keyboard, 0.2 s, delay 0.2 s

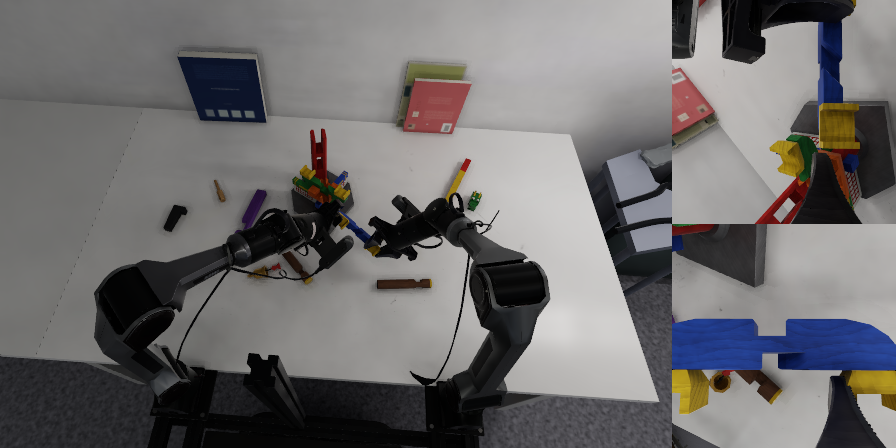R 112 872 450, -57 81 9, 74 56 -37, 32. L 2 777 461, 38 75 54, -67 63 -40, 45. Camera 948, 2 86 51, 100 -2 0

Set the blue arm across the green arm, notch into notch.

R> x32 L> x1
